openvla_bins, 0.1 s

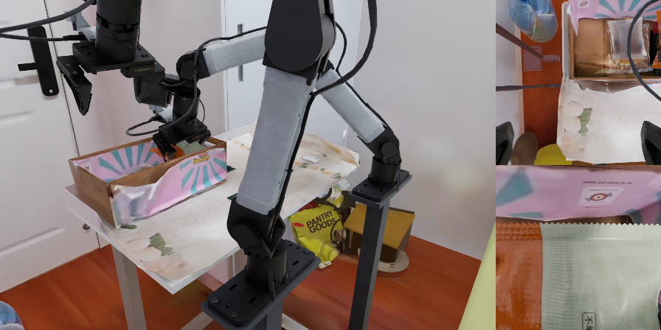R -172 -29 884, -21 70 68, 67 -40 62, 83. L -226 -108 573, -31 71 63, 67 -30 67, 98. Camera 401, -1 -92 -40

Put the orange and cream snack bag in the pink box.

128 128 128 128 128 129 203 128 128 128 128 128 128 255
